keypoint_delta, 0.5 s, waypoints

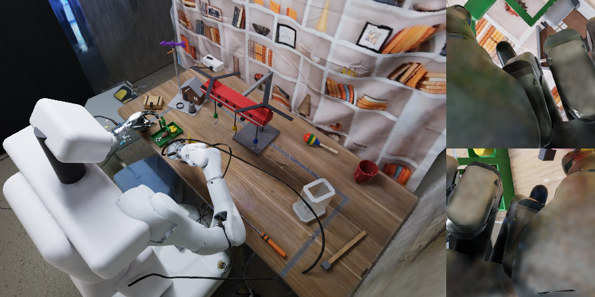R -199 1094 801, 25 69 67, 93 1 -37, 25, tips -42 -144 241, -41 -179 242, -18 -139 143, 9 -133 147, 29 -139 138. L -344 1068 984, 99 14 -7, 7 -2 100, 34, tips -14 152 233, -15 194 232, 1 151 133, 23 148 131, 42 154 122. Camera 1185, 0 80 60, 100 0 0

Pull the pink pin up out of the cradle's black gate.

R513537534499499501492497508t500500500r500500500 L500500500500500504500500495t500500500i500499500
